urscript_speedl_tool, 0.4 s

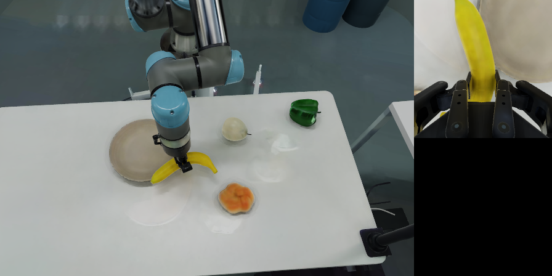R -67 791 354, 0 100 1, -44 -1 90, 34. Camera 854, 1 88 48, 100 -1 0

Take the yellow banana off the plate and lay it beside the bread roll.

speedl(in_tool([-0.018, -0.032, 0.078, 0.00, 0.00, 0.00]), a=5)
rq_move(212)
